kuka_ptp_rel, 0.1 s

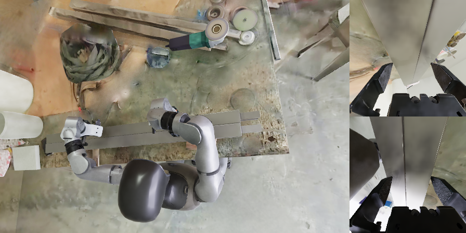R joints -129 -21 95 9 64 68 71, 200 14 145, -28 -6 -96, 95 11 -29, 81. L joints -84 105 -87 35 10 -30 -89, 142 468 140, -29 38 -88, -96 -9 27, 82. Camera 154 -205 857, 11 31 -94, 4 -95 -31

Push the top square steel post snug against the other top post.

R: PTP_REL {A1 -1.25, A2 -0.61, A3 -0.35, A4 -0.38, A5 0.13, A6 0.48, A7 -0.77}
R: GRIP(80.7)
L: PTP_REL {A1 -1.16, A2 -0.09, A3 0.92, A4 1.72, A5 -0.30, A6 -1.24, A7 -0.22}
L: GRIP(80.6)
